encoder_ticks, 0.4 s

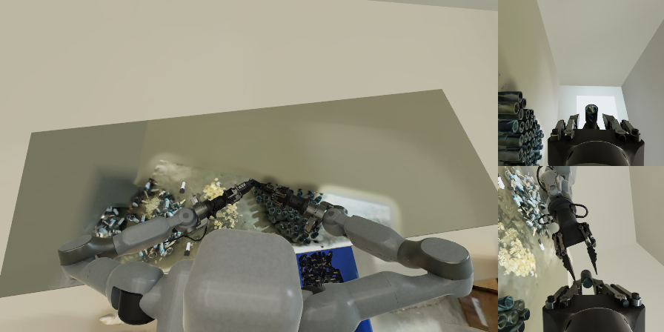R joints 52 21 -129 116 -17 21 38, 403 -61 201, 38 92 -9, 25 -1 97, 21. L joints 40 -33 34 -117 -134 -3 20, 410 -25 197, 59 -80 10, -3 11 99, 45. Camera 31 -38 1190, 42 3 -91, 10 -99 2
2639,2290,578,3363,1850,2292,2479,21,2499,1677,2434,716,526,2018,2272,45

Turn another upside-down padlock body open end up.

2639,2291,578,3363,1850,2293,2479,0,2494,1668,2433,720,526,2015,2264,46
